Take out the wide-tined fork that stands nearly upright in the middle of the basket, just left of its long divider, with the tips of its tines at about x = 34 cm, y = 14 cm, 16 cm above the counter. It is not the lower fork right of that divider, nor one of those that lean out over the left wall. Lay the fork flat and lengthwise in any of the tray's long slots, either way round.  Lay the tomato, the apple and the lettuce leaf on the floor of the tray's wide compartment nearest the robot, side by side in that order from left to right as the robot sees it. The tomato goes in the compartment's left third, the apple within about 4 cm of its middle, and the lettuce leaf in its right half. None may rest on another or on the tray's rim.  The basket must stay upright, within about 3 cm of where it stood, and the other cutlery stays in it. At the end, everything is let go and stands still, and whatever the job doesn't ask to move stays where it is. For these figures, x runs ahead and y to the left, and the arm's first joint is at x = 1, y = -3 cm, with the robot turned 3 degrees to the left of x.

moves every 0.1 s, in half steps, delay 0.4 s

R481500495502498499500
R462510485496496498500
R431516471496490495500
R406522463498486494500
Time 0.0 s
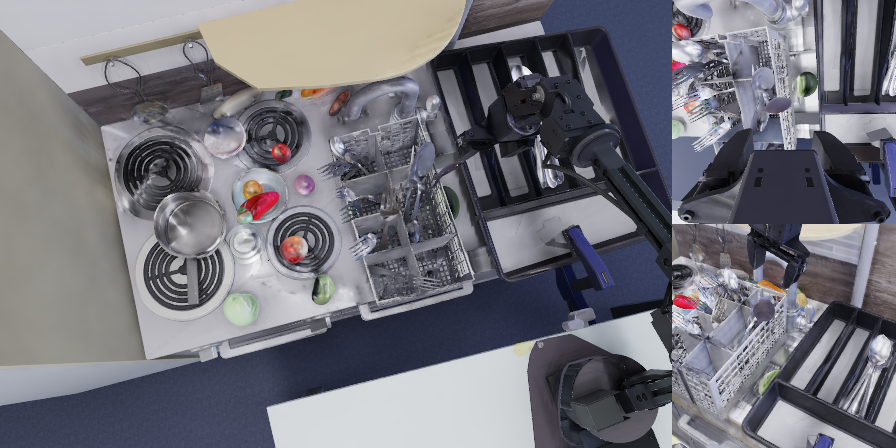C578 R545691312480598497403480485051

R387528455499482493500
R377538450499480493500
R375542444498478491500
R377544443500478490500
R378550441500478490500
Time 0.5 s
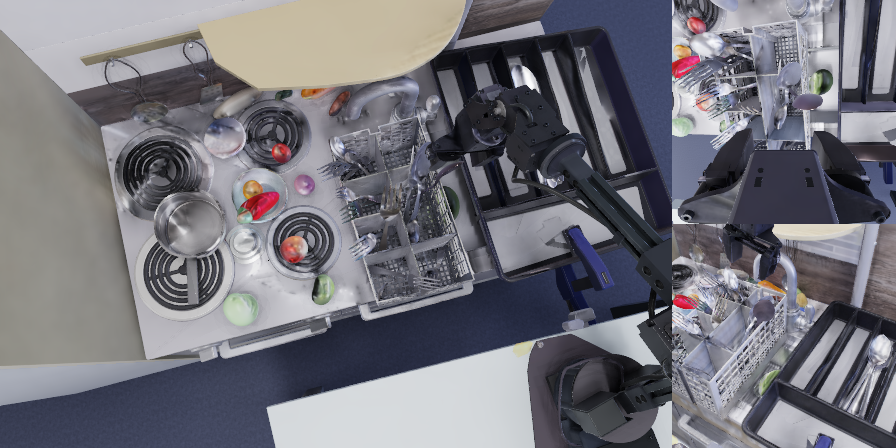C578 R536690309481598497403481484051

R381554442498478488500
R391572441497480487500
R399584442497480487500
R427600451497480487500
R449608462499482486500
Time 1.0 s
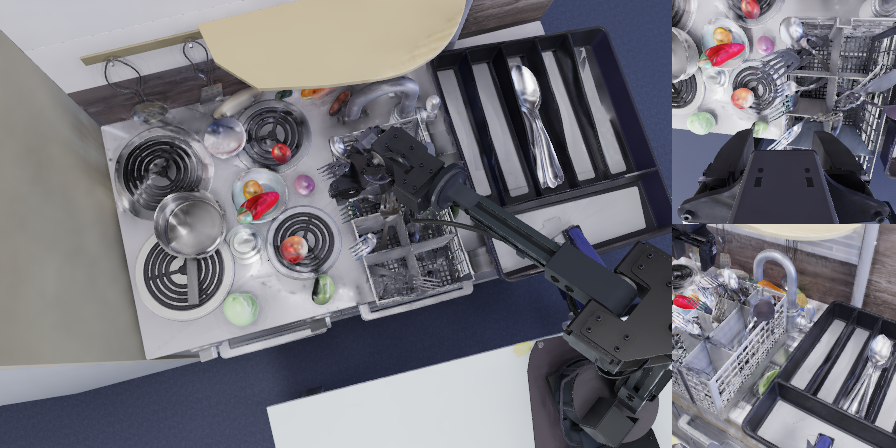C578 R504696300487599500406488469051

R470610473499486486500
R481610477498488488500
R489590480498492491500
R495570484497492493500
R497542487497494497500
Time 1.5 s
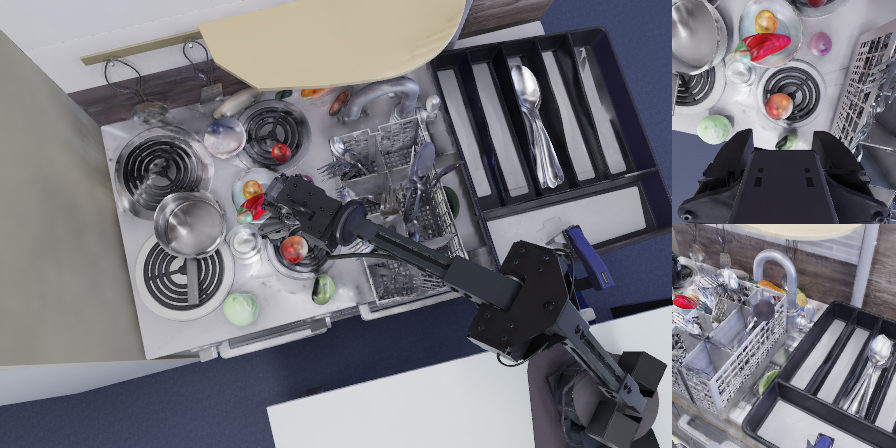C578 R484713292495600500411496455051

R500526487
R500518487
R500516487
R503518487
R503518487
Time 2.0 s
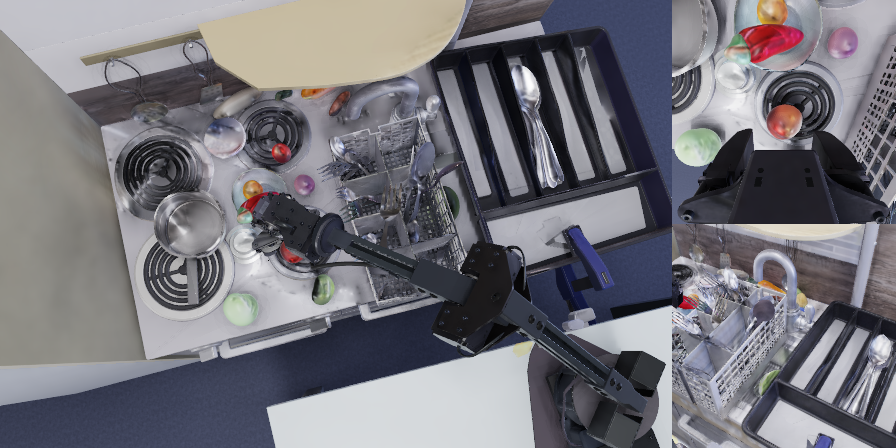C578 R482726291499600500412499452051

R502514490
R499508493
R500504497
hold
hold
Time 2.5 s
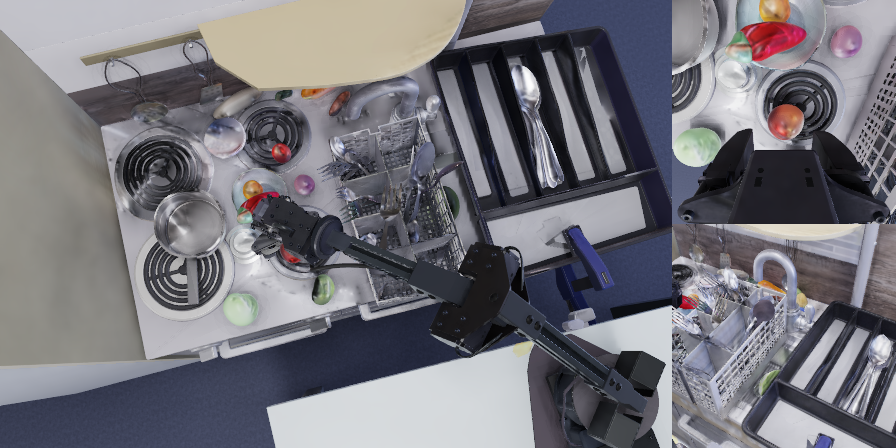C578 R481727290499600500413499451051

hold
R502520499500502500500
R502542496
R503554495499504498500
R506556495
R507546497497504500500
R506536498
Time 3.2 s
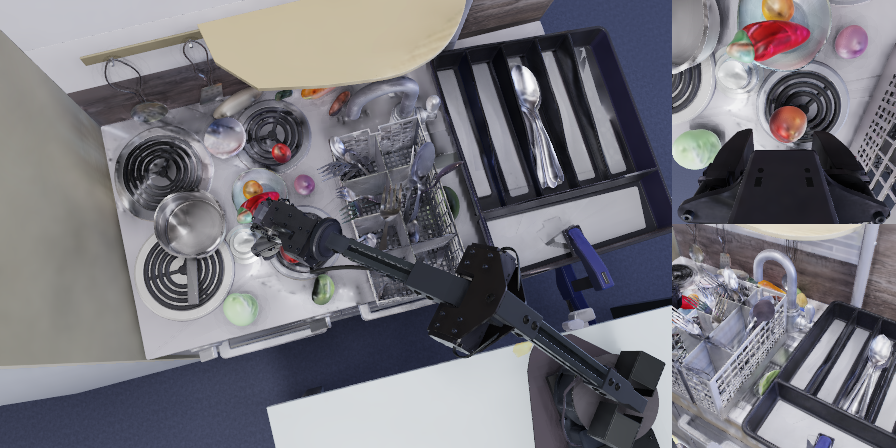C578 R481730290498600500413499451051

R504526499
R503518500
R500508503500502500460
R500502503500502500460
R498498504500504500460
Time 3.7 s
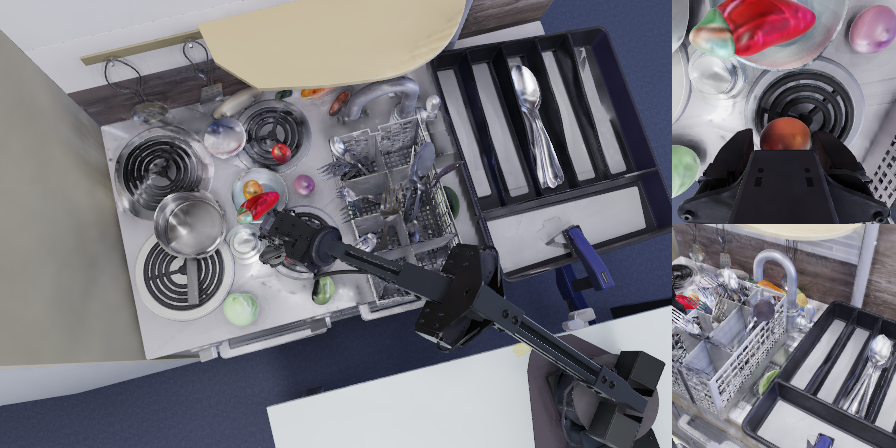C578 R483742289500600500413500450051

R500500503500504500461
R503500503500502500462
R501500502500502500462
R499480506
R499464508
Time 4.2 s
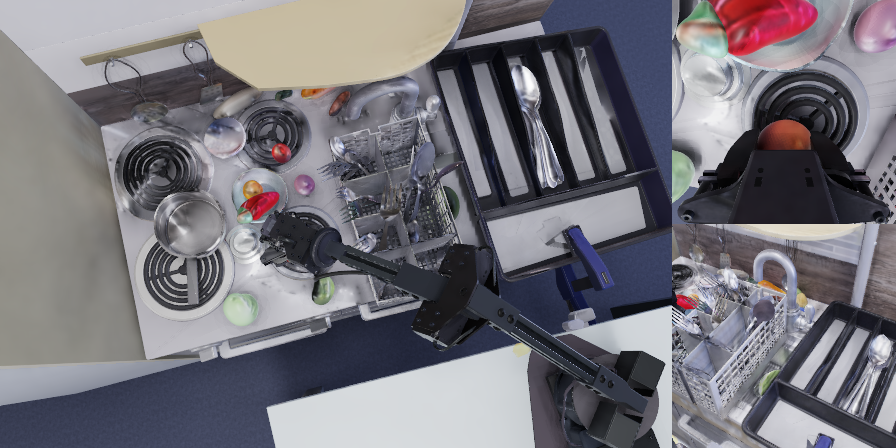C578 R483744289500600500413500450039

R497436515503500500490
R495414519
R491416520
R495432522
R498460517
R500480513
R502490509
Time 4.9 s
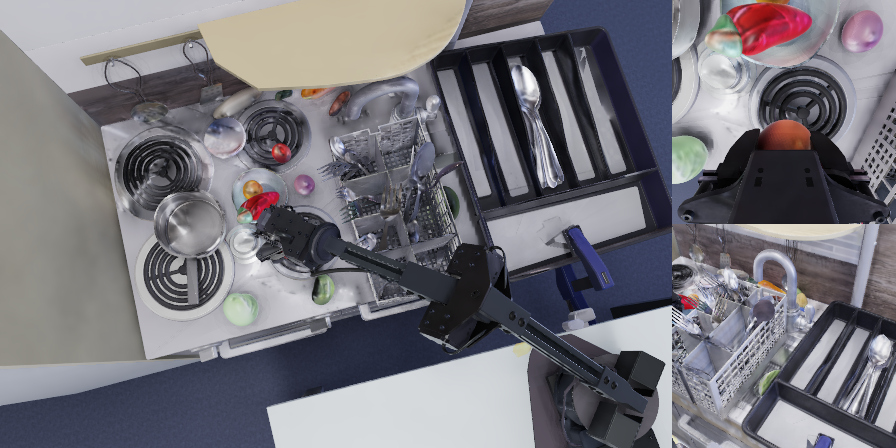C578 R482735289501600499413500451039

R501490507
R501490507
R501490507
R499492506
R501496504
hold
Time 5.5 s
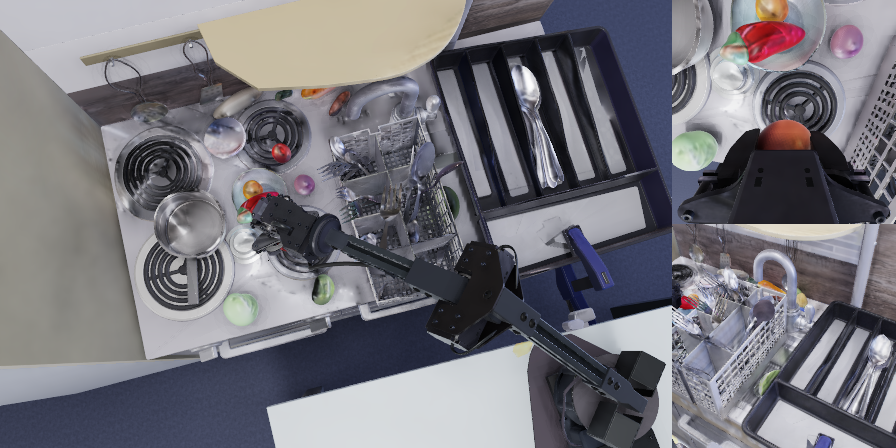C578 R482729291500600499413500451039

hold
hold
hold
R506480498
R511458494
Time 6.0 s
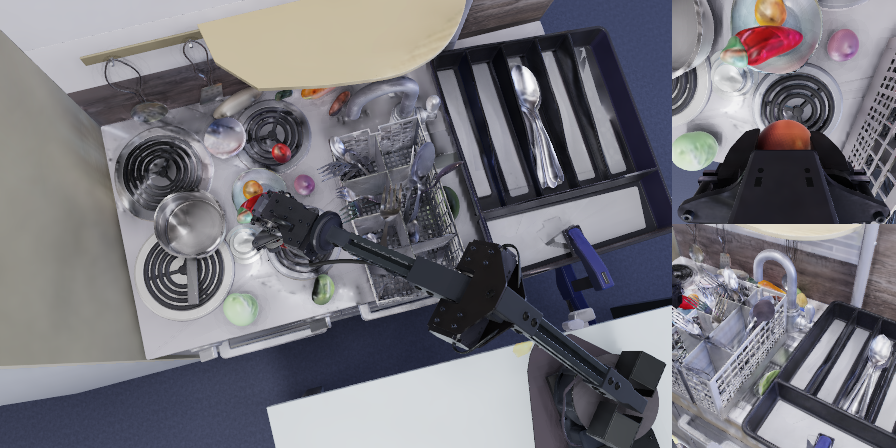C578 R482728292500600499413500452039

R518430491497500500490
R526418487
R545420489
R565428491
R594444496498500501490
R614456498497502503490
R627472501
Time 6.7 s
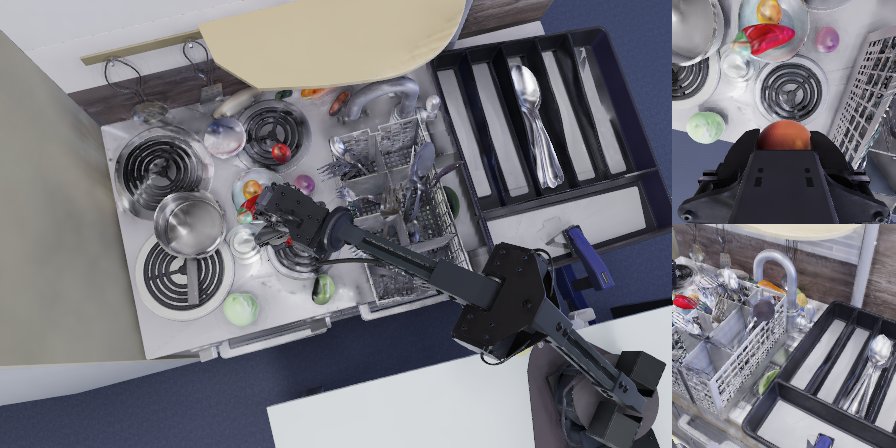C578 R485713290500600499413499451039

R631482503498504501490
R631496503
R629504507498504501490
R627522508496506501490
R624534513498508501490
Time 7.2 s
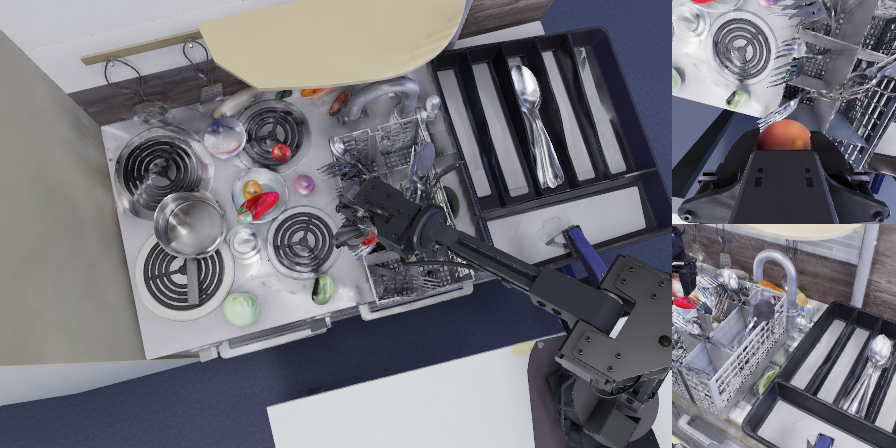C578 R513703288502600497414501449039

R621554516497508500490
R613568519497508500490
R603586520494508499490
R596600517493508498490
R587604512492508496490
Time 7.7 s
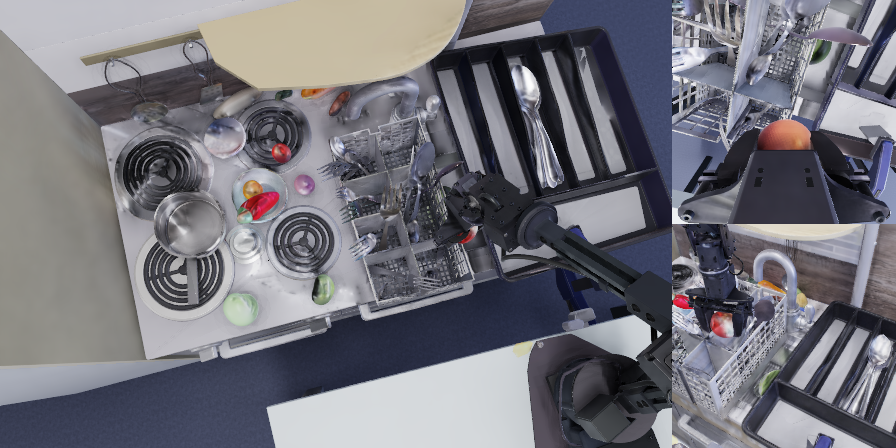C578 R544708290502600495415499447039

R576602508490506498490
R551588500493506498490
R528574490493506498490
R511554494
R505544493
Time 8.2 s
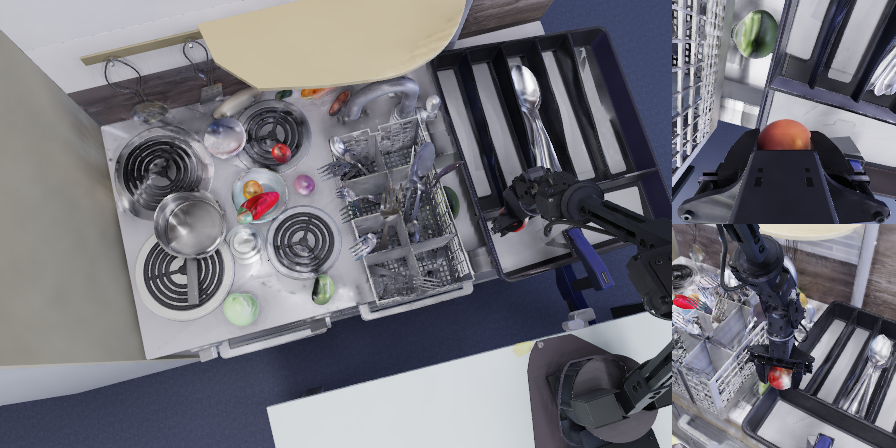C578 R566728296501600495414498449039

R502534493
R502526496
R500516497500500500514
R500508497500500500514
R502506499500500500511
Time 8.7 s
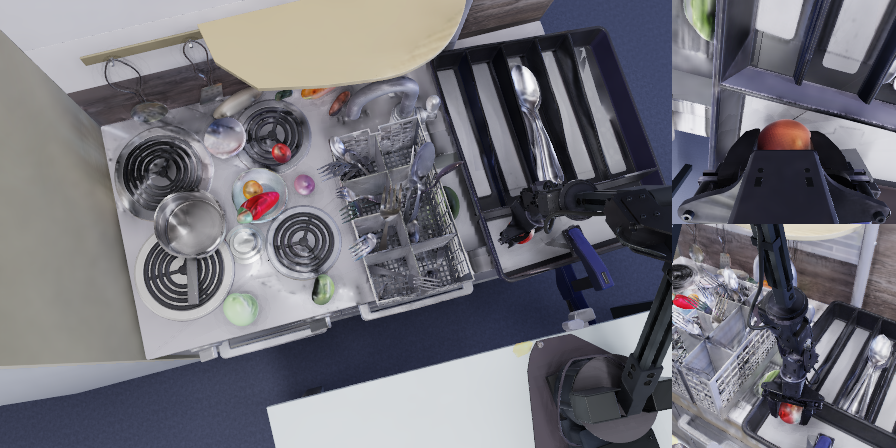C578 R571743295502600491412497452039

R502506499
R500506497
R499506498
hold
hold
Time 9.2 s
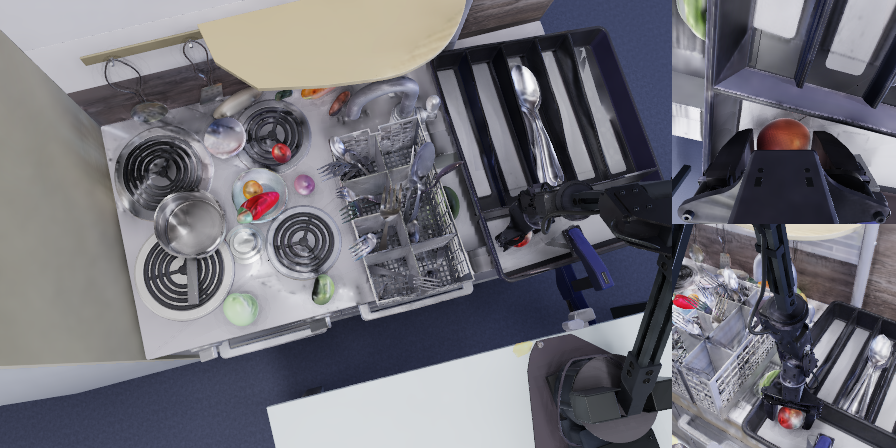C578 R571745295502600491413497452051

hold
hold
hold
hold
hold
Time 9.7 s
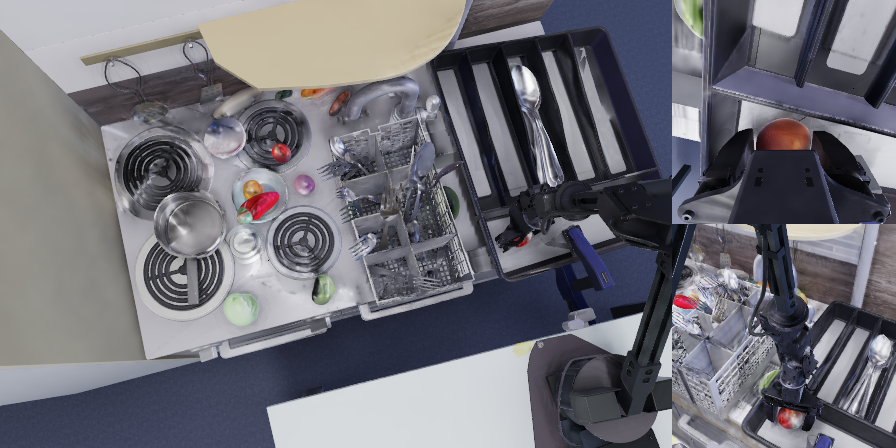C578 R571745294502600491413497452051

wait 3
R498478504
R496458511
R488424520503502500495
R480396529508504501495
R469382538515508503500
R460380537517506505500
R441392532519506505500
R427406531522508505500
R399428525523508507500
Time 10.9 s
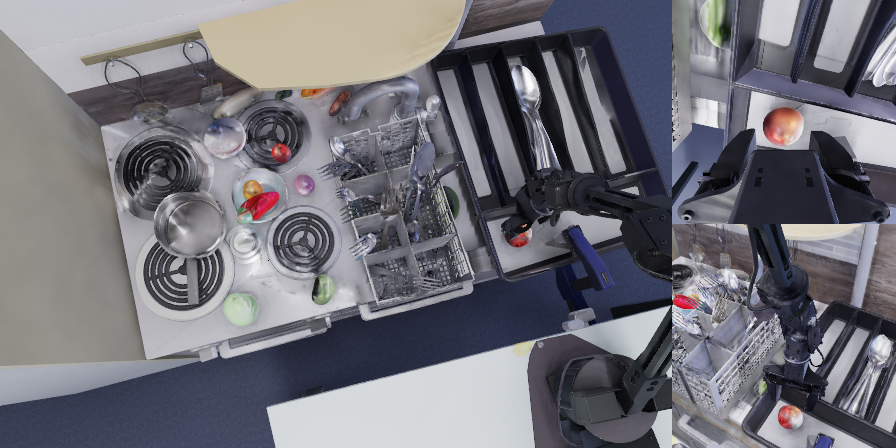C578 R570731298501600491411497454046

R378440524526510507500
R365458517526508507500
R359468513526508507500
R358480509525508506500
R357488507525508506500
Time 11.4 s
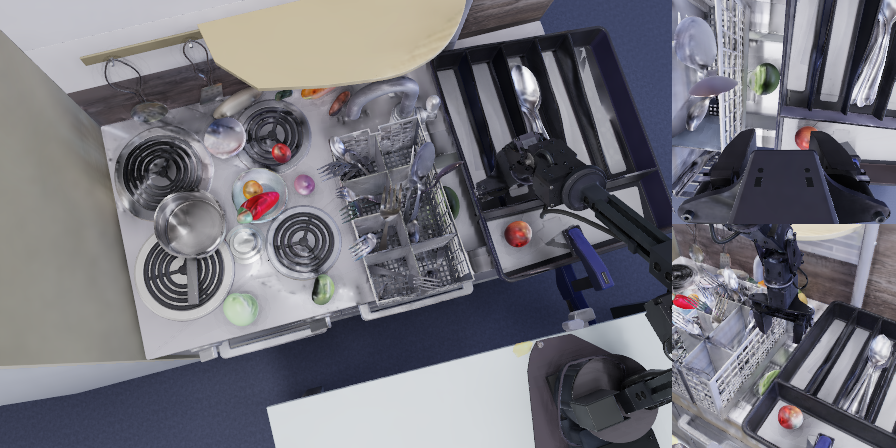C578 R553709307497600509406500466046

R357498505523508507500
R357502505522508505500
R360510502522508502500
R360514502524510504500
R366528503524512504500
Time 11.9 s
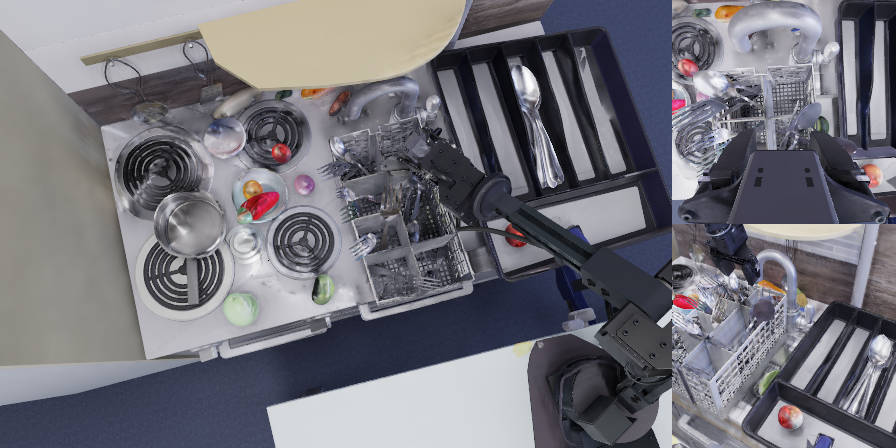C578 R521701313494594534402500482046

R369540503522512502500
R392558503518510501500
R414572502517510502500
R454588504510508500500
R485598504504504499500
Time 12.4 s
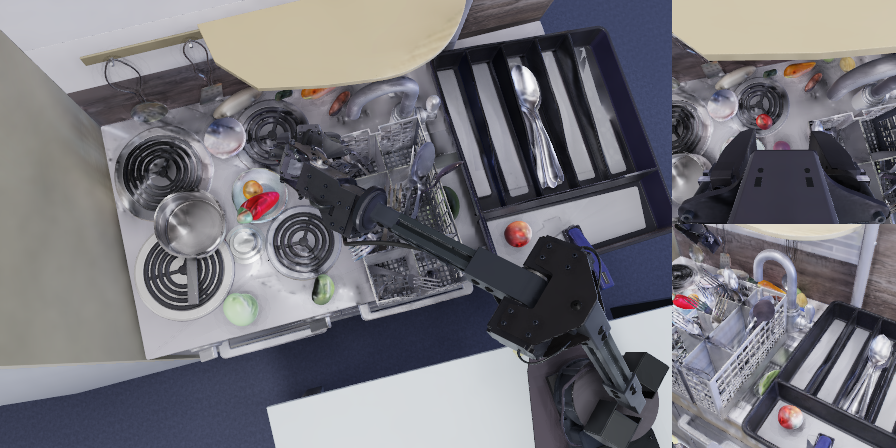C578 R486701319493583556400495495046

R505602506
R515602509502502499500
R515580506
R513558507502502499500
R508526507
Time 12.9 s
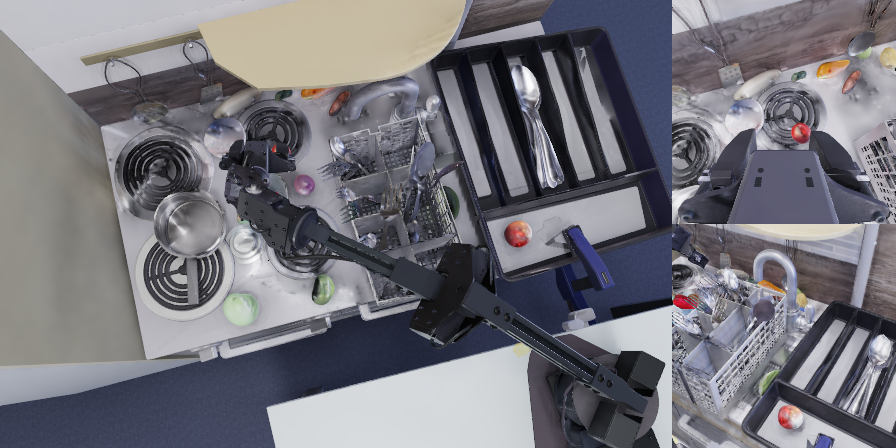C578 R472719322496576564400494501046

R505506506
R501498504
R503498503
R503498503
R503500503
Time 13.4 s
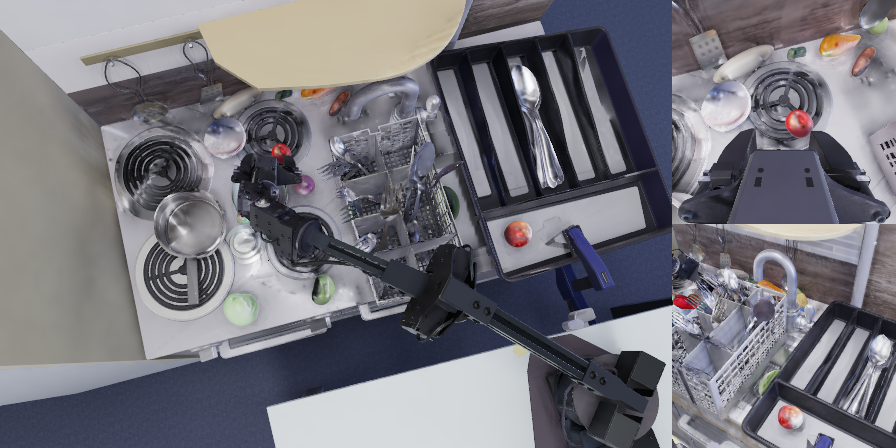C578 R473733322496576565400494501046

hold
R503498503
hold
hold
hold
hold
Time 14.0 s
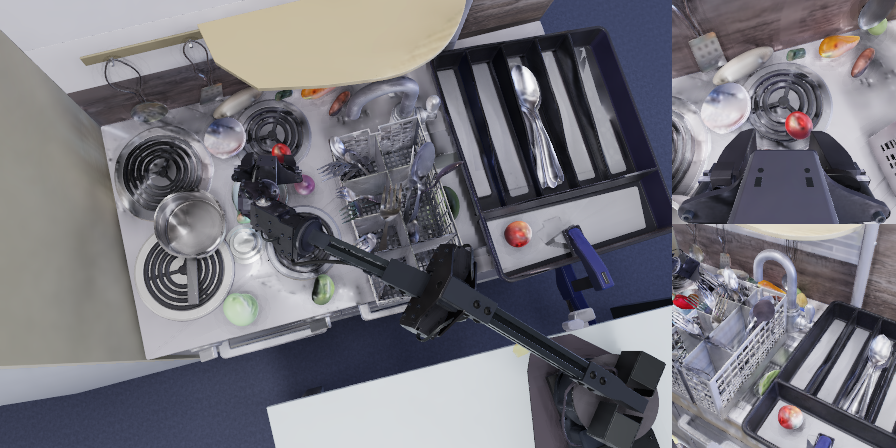C578 R473733323496575566400494501046

hold
R508516509
R514528517
R520542522
R522546524497502497500
R515540521
R511534517
R509528511
R506522508496500495500
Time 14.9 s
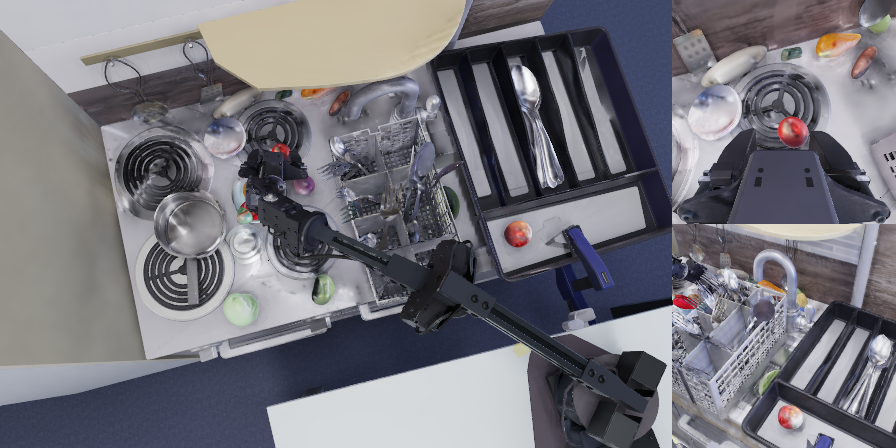C578 R475738326496575566400493502046

R505514503497500497460
R504510499499500498460
R506508498497500497469
R504504499499502498471
R503504497499502498471
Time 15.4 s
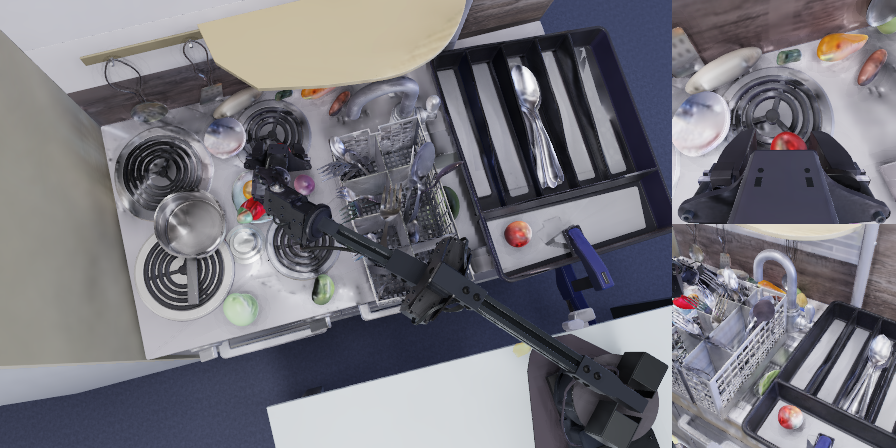C578 R476743330495574567400493500046

R503506497497500497472
R500490497
R497472500
R487440500
R483422501
R481414502
R487430500501498504490
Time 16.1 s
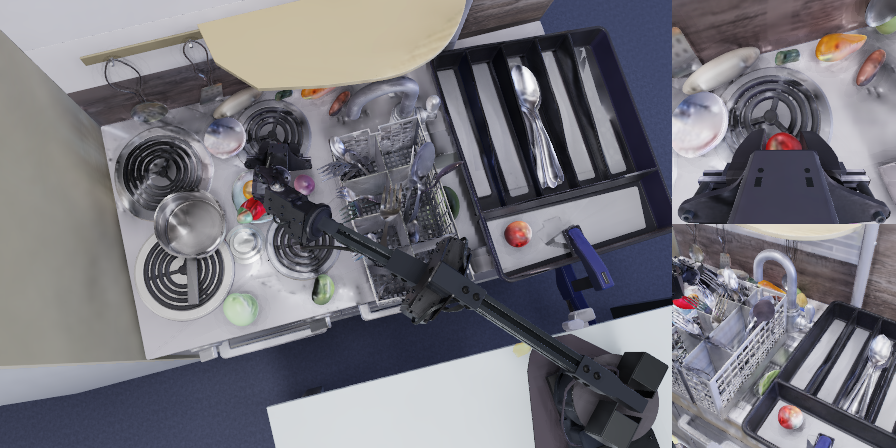C578 R476743331496575567400494501029

R493458498
R493480495
R493488495
R493492495
R493490498
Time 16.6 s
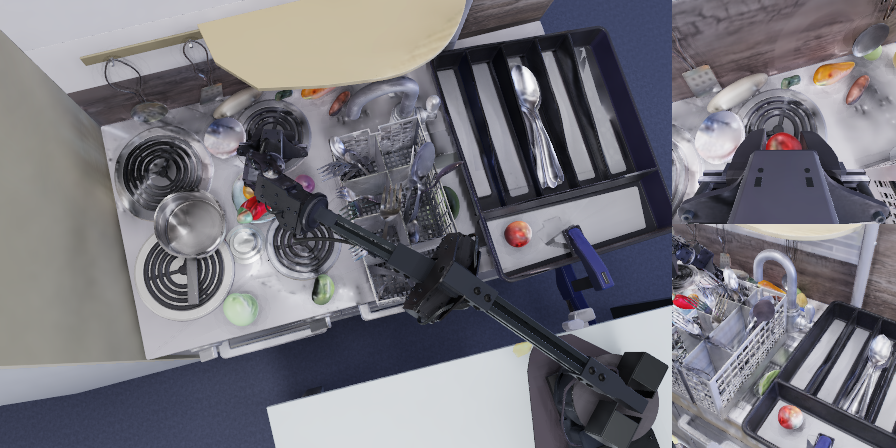C578 R475730331497575566400494502029

R492488496
R495492497
R497494500
hold
hold
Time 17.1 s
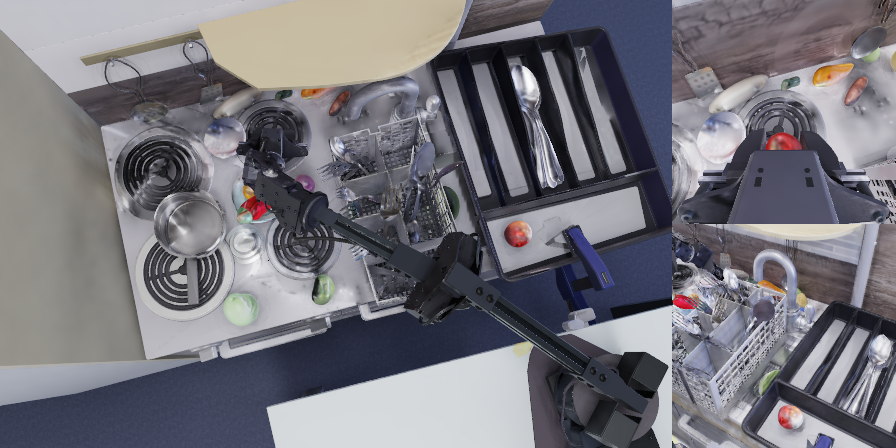C578 R475729331497575566400494502029

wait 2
R503480497497498500490
R505460493494498499490
R504426492493498501490
R504404489488498502490
R516408487487496503490
R528420490488496502490
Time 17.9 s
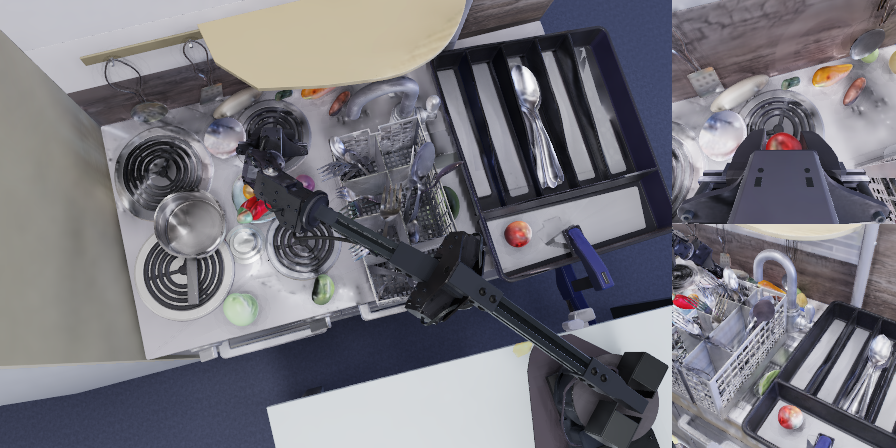C578 R475726331496576564400495501029

R565436488484498500490
R598446488480498501490
R620456493480498501490
R629464494480500501490
R633476493480500501490
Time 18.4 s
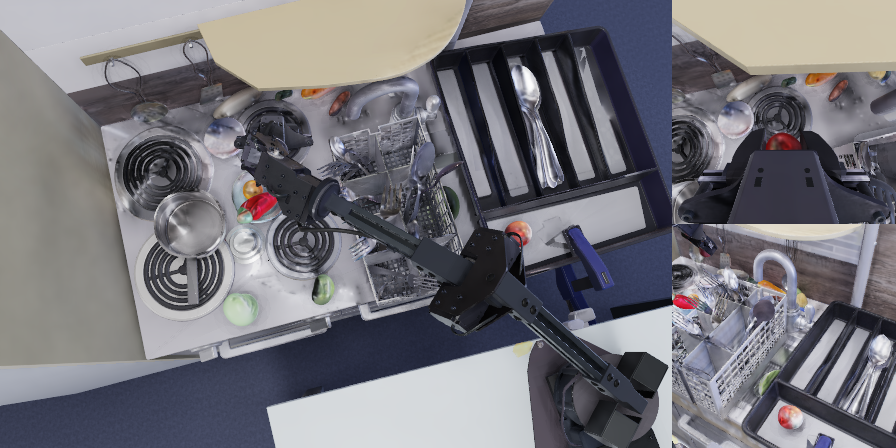C578 R478709326494583556400496496029

R631484494483500501490
R633490493483500501490
R633496493482500499490
R634498494483502498490
R637502495483502498490
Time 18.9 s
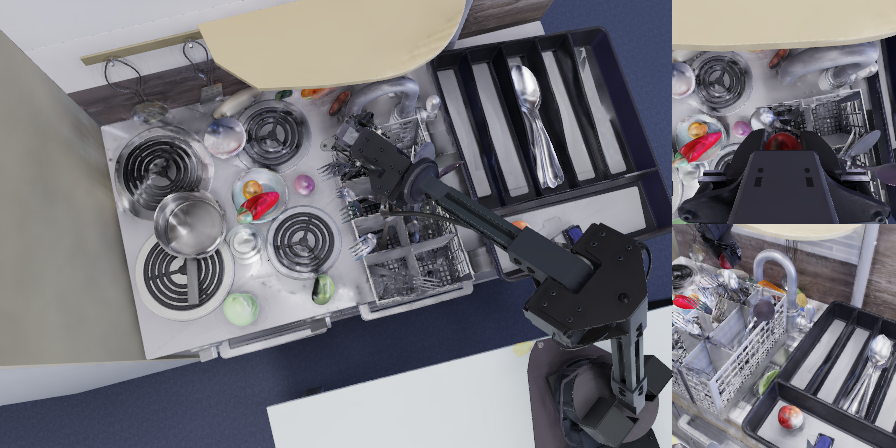C578 R509703319496594534400500491029

R637508492483504498490
R638510489483504498490
R638516486482504499490
R638518486482504497490
R638526483482504497490
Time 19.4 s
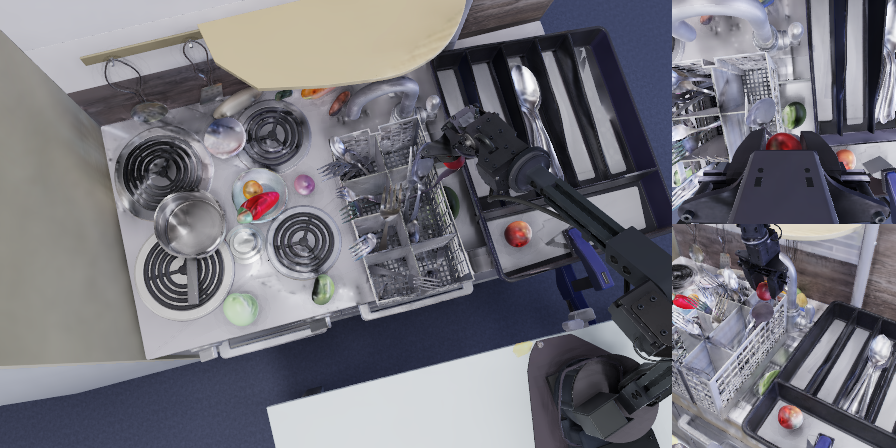C578 R541704315498599517401500484029

R636534480482504497490
R623548478482506497490
R612560476485506497490
R582580475489506499490
R558590479493504498490
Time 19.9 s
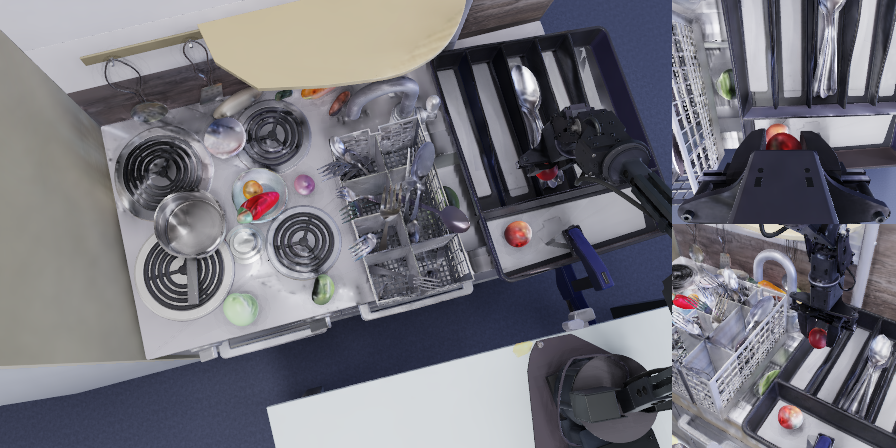C578 R573708312500600503402501479029

R539602479493502498490
R532610476
R521594478
R512574483
R507554492500500500490
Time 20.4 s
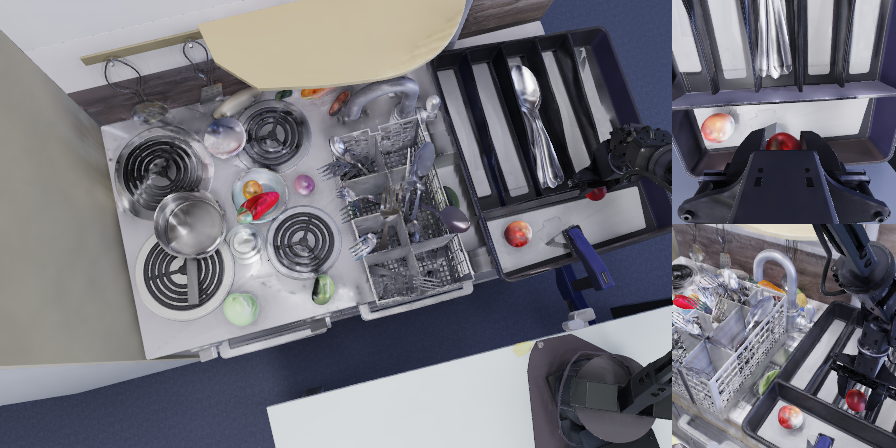C578 R593724308501600494402500482029

R504544492
R505532493
R503526495
R504516499502500499514
R504508502502500499512
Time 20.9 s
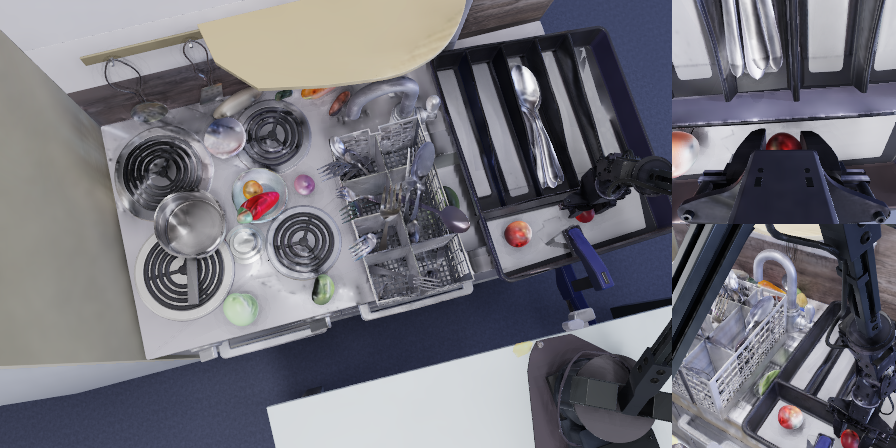C578 R596742304501600491401499483029

R504506502502500499509
R506506501
R504504502
R504504502
R504504502
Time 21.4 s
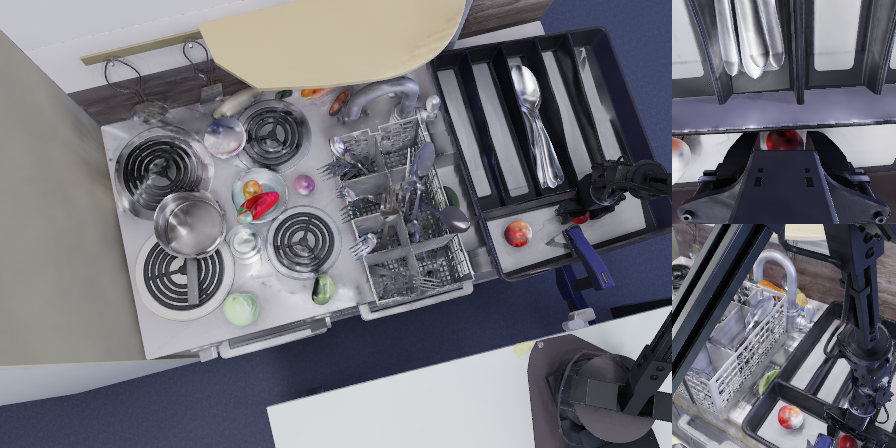C578 R596746303500600490401499483040

hold
hold
hold
hold
R500478503
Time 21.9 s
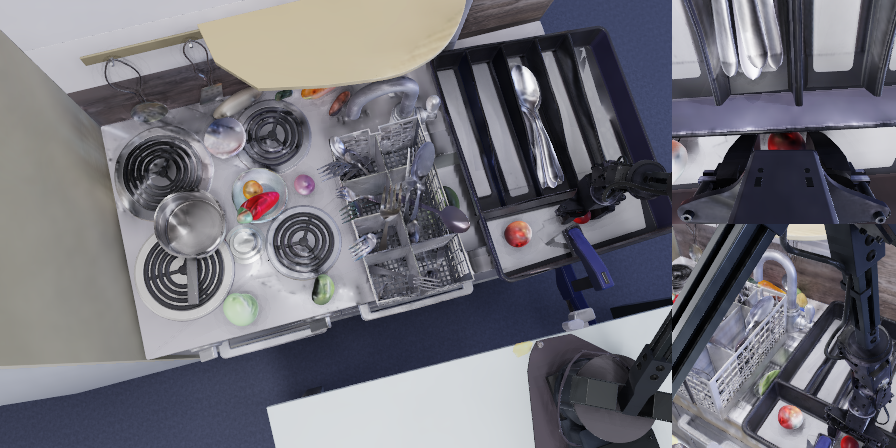C578 R596747303501600491402499482040

R498456507
R484426505498504501511
R472396507501504502511
R456388502506506501506
R437390492504506499500
R414402482504504499500
R396414473506504501500
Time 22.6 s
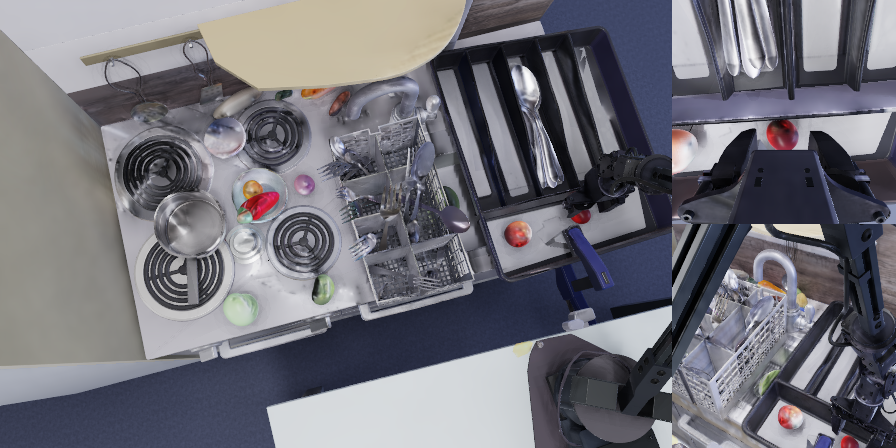C578 R597738305501600491401500483047

R380430463504502502500
R374442458504500502500
R367452453504500502500
R366460449501500502500
R365466444501498502500
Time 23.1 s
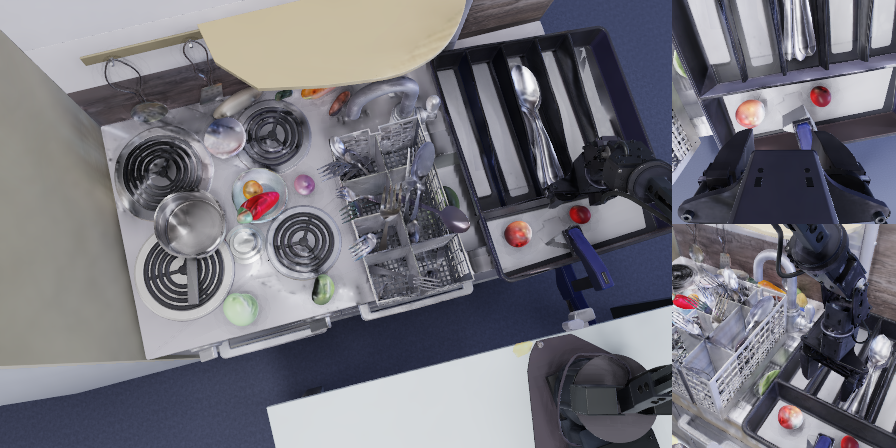C578 R580715302502600494400501493051

R367468443501496502500
R365472442501496502500
R364476443503498503500
R366484439501500502500
R367492437500500500500
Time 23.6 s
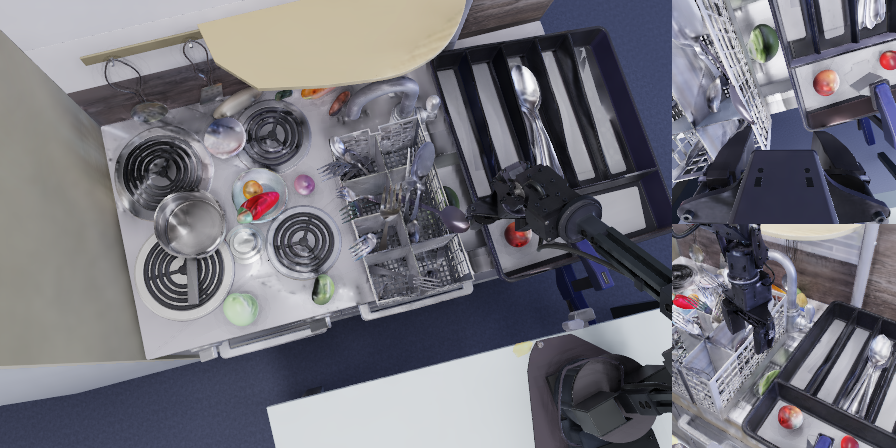C578 R550706291501600495400502503051

R369510436499500498500
R373524438497500497500
R396546445499500496500
R415564455499502496500
R445586470499504496500
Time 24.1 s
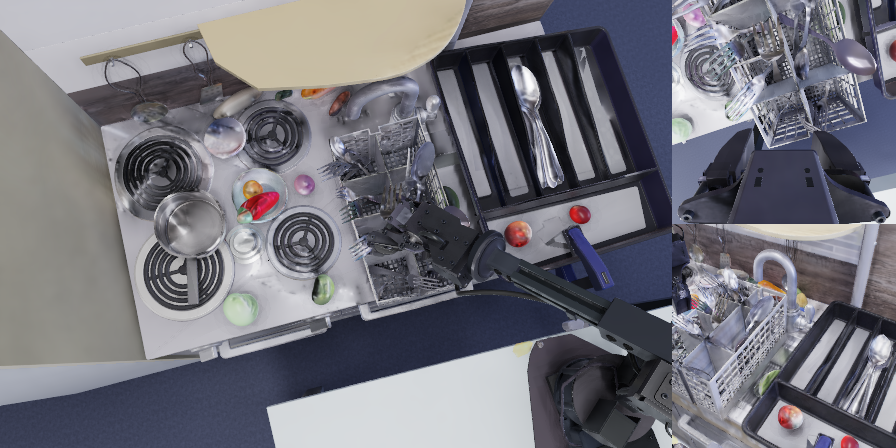C578 R517700281497600500401497511051

R465602485500504497500
R482608491499504496500
R487606493499504496500
R491582492499504496500
R495560491
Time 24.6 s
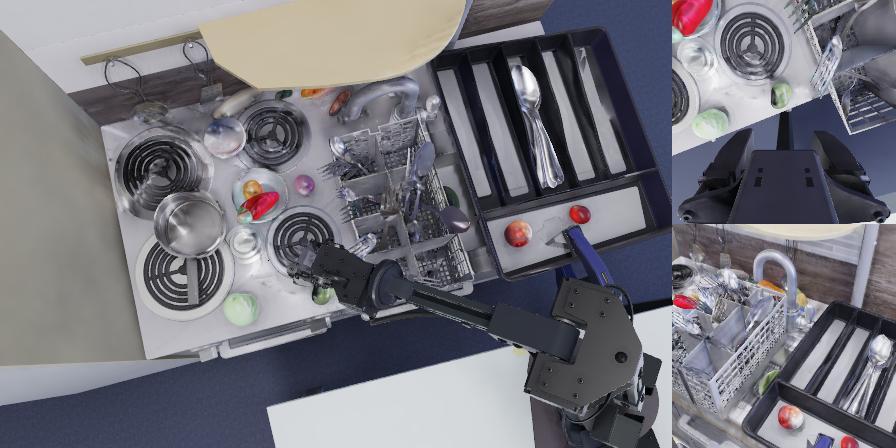C578 R495711273498600500401498516051

R497528493
R497508493
R497498493
R495498494
R497500493
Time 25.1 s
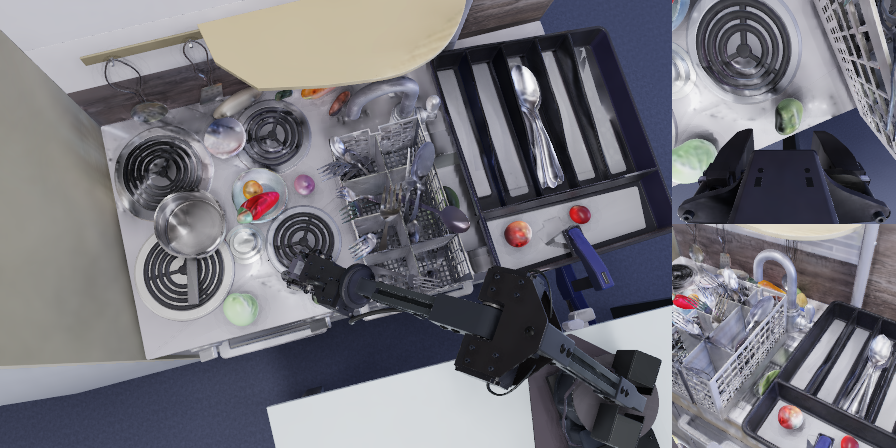C578 R492733273500600500402500521051

R497498493
R497500493
R499500496
hold
hold
hold
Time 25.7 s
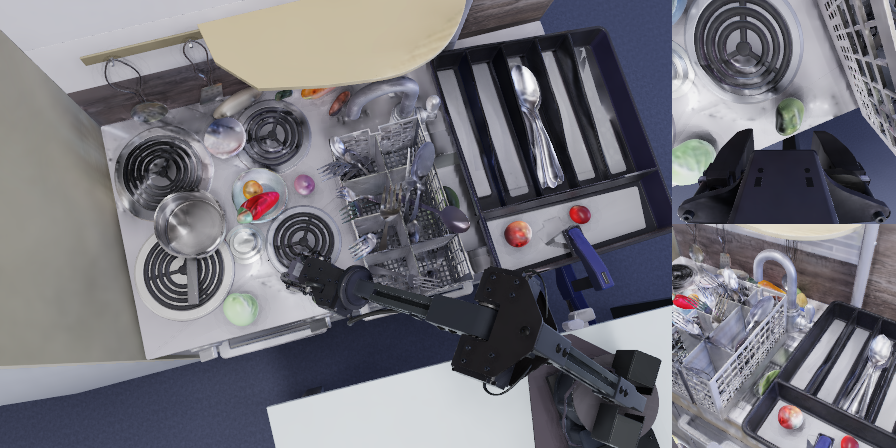C578 R492734273500600500402500520051

R503520500
R504538499
R509552498500502500500
R510554500
R509546498
R506536498
R506526501498502501500
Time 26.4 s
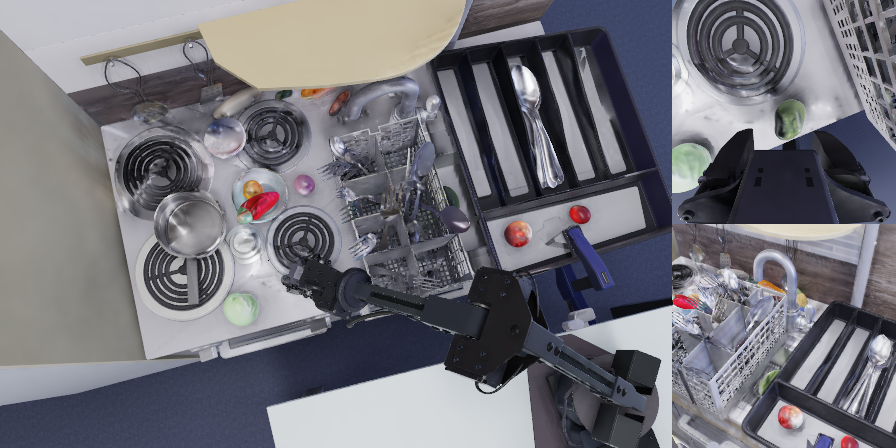C578 R492738273499600500402499520051

R504520502
R501512502498502501460
R500504503498500501460
R500500503498500501464
R500502503500500500465
